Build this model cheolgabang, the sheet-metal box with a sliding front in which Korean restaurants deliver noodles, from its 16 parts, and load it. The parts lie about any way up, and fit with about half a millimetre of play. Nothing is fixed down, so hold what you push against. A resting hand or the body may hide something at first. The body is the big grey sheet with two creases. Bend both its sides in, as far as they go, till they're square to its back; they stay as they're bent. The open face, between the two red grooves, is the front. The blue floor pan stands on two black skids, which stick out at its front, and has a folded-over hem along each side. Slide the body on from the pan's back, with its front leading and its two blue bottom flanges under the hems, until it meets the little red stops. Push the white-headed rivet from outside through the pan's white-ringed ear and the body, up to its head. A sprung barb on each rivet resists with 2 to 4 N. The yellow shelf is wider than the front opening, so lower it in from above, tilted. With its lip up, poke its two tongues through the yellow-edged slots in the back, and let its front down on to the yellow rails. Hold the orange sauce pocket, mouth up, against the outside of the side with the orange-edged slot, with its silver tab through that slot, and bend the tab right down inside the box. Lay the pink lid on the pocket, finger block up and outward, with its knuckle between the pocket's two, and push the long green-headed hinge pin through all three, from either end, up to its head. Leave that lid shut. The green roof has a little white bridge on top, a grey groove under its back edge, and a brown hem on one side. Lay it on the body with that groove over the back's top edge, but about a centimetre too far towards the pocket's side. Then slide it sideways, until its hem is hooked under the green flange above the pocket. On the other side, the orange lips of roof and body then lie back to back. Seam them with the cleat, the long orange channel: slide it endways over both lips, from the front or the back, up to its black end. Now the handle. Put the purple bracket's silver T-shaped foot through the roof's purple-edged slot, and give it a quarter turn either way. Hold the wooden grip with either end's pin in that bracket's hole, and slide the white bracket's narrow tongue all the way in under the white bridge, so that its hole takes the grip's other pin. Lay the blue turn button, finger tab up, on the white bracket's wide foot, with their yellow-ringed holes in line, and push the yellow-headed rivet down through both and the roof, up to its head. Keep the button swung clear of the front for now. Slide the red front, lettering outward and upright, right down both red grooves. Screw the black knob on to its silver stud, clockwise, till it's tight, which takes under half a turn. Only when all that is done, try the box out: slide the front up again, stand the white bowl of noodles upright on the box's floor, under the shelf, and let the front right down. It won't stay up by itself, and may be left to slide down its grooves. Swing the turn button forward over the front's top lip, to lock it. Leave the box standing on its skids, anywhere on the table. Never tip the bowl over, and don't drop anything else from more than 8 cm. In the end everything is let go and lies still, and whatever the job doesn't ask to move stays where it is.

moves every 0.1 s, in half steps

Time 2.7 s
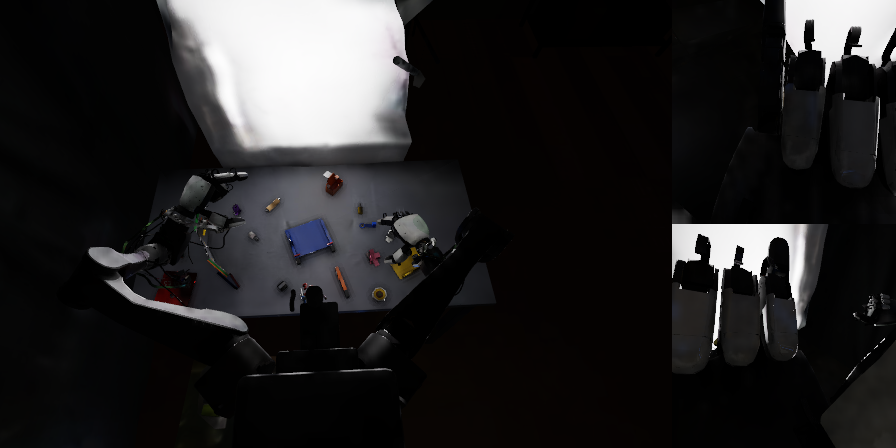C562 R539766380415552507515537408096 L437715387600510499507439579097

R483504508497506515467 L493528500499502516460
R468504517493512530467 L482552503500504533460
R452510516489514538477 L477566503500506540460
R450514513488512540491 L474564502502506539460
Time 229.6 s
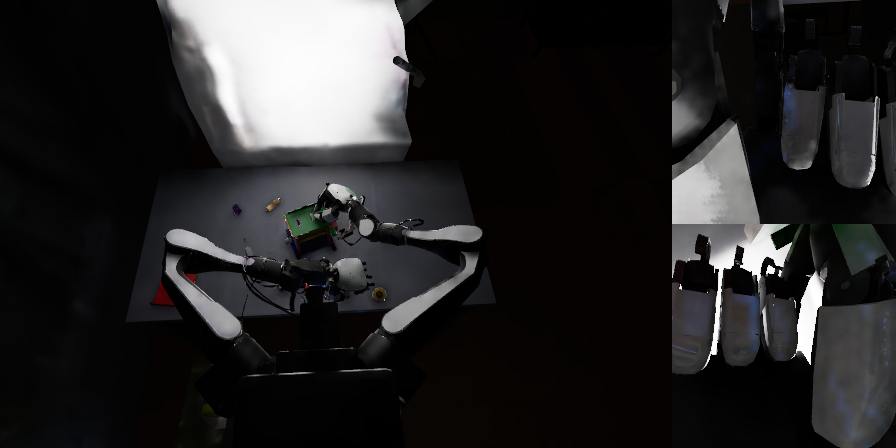C562 R484766405404528495504496400000 L512780341520584449595495531030

R511540482497496490500 L504520512493498500500
R511542482499496488500 L503518510494498502500
R510544480497496487500 L505512506
R510544480497496487500 L508508501494500499500
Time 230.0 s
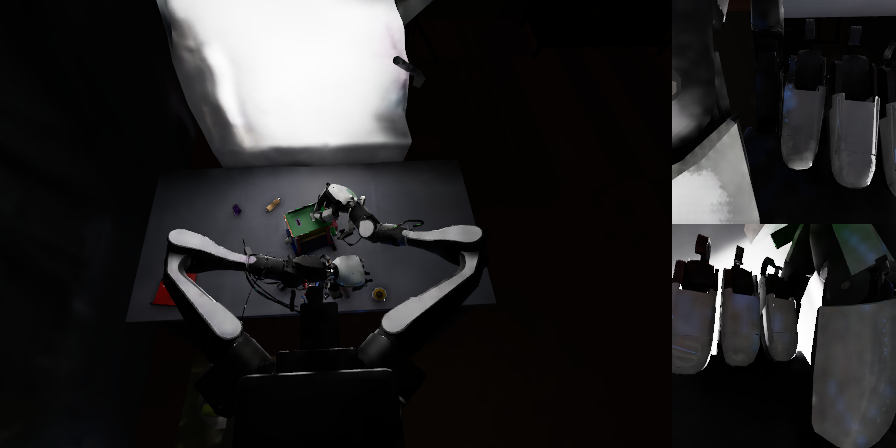C562 R484766405404527496504497400000 L510784344520583448594499534030

R511544479496496488500 L507506500
R511546479496494488500 L508506501496500498500
R510546477495494486500 L507506502496500498500
R510548477496494485500 L507506502497500500500
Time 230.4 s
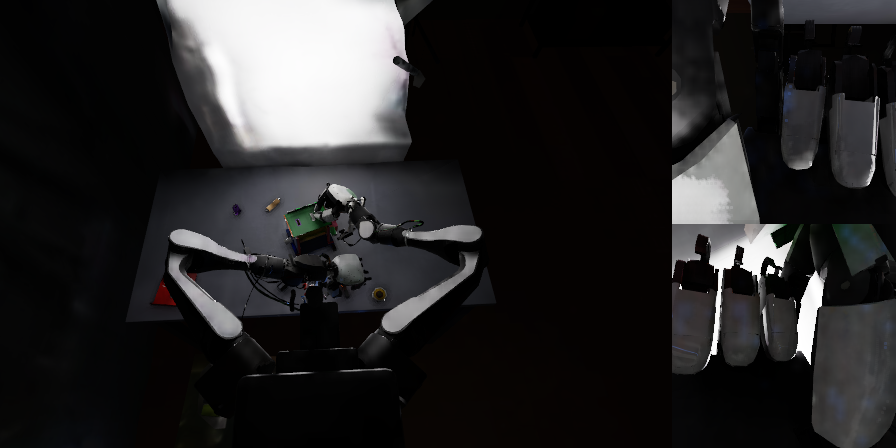C562 R484766405404526496503497400000 L510786346520583448593500536030

R510548477496494485500 L509500498
R512548476495494486500 L510496493
R512548476495494486500 L511494492
R512548476495494486500 L511494492
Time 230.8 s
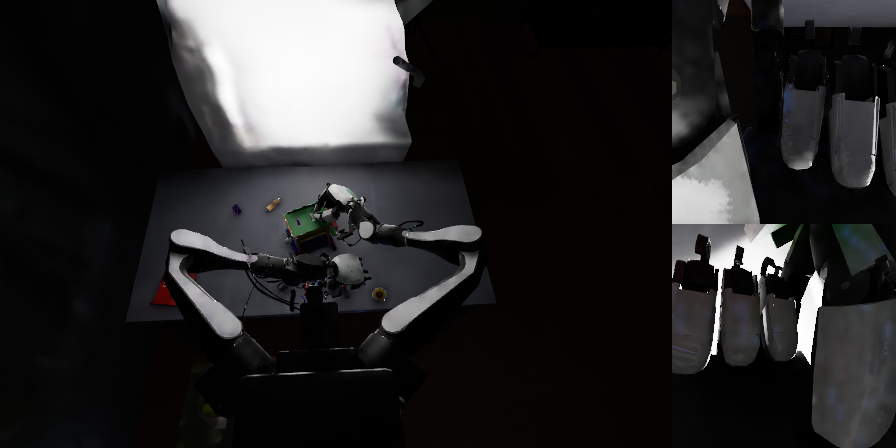C562 R484766405404526496503498400000 L509787347519583447593501536030

R510548477495494486500 L511494492
R510548477493494485500 L511494492
R512548476493494485500 L508494494
R510546477495494486500 L505496496
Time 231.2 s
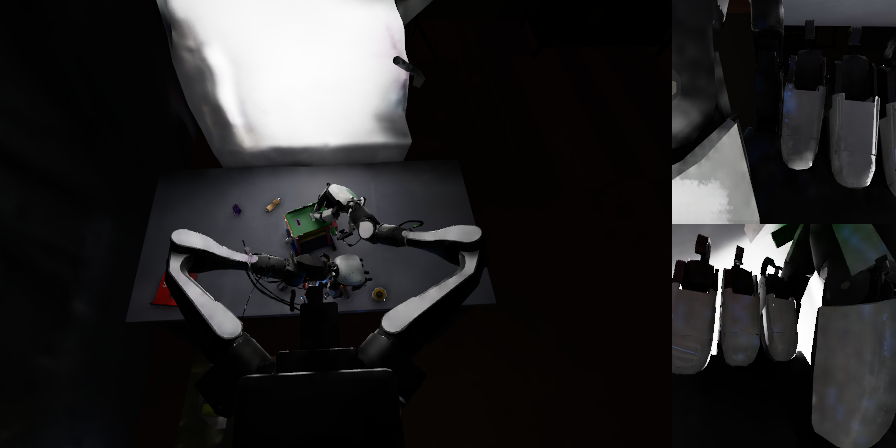C562 R484766405404526497503497400000 L510787346519582447594501535030

R510548477495494486500
R512548476495494486500
R512548476493494485500
R510548477493494485500
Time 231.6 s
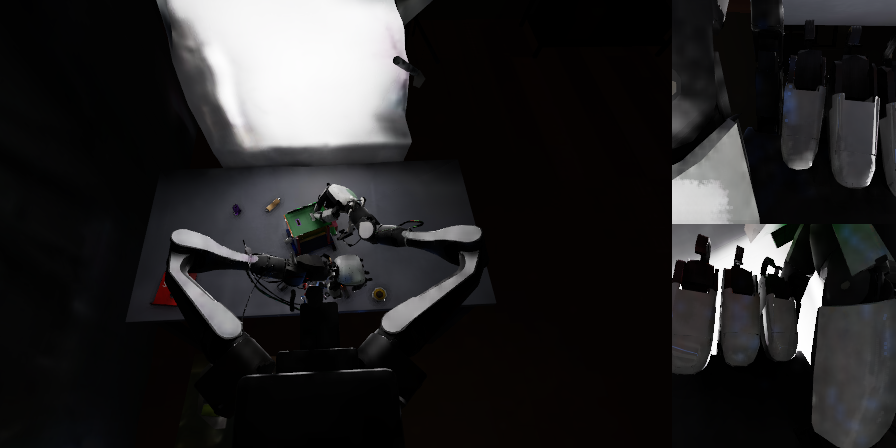C562 R484766405404526497503497400000 L510787346520582446594500535030

R510546477495494486500
R512546476495492486500
R512548476495492486500
R512548476493494485500
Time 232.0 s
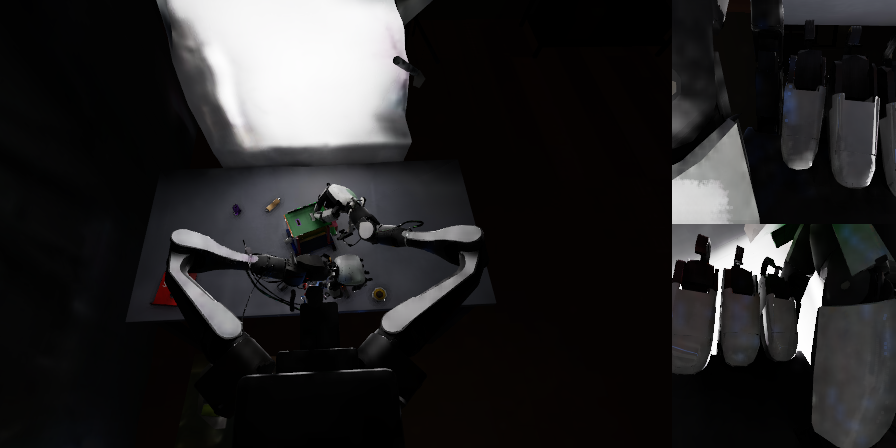C562 R484766405403526497503498400000 L510787346520582446594500535030

R512548476493494485500
R510546477493494485500
R512548476495494486500
R512548476495492486500
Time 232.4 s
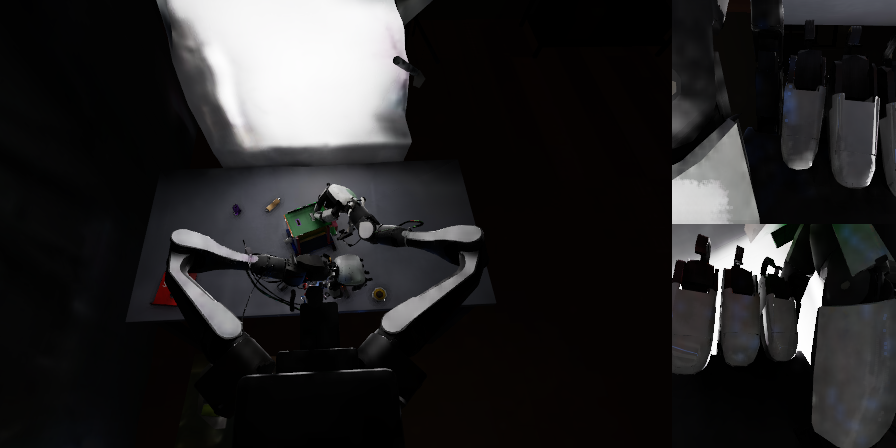C562 R484766405404526497503498400000 L510787346520582446594500535030

R512548476493492485500 L501522502
R512548476493494485500 L501540502
R512548476493494485500 L498546504
R512548476493494485500 L498538504
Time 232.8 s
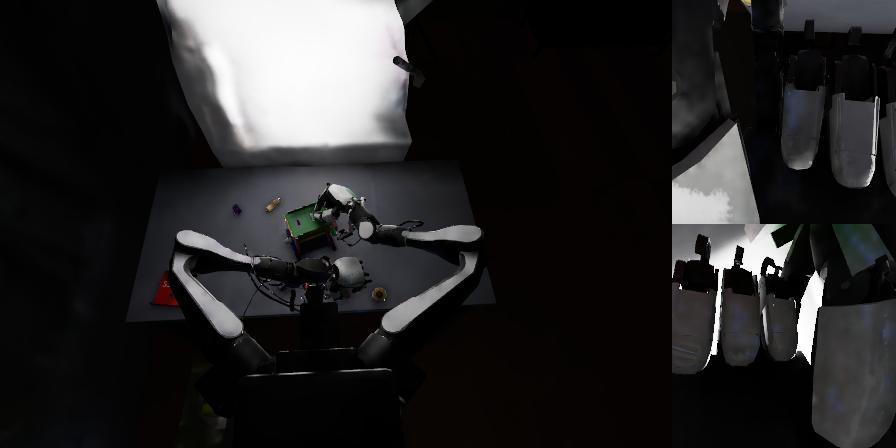C562 R484766405404526497503498400000 L511792346521581446593500536030

R512548476493494485500 L500530503
R512548476495492486500 L500520503
R512546476495492486500 L498518501
R512548476493494485500 L500516500
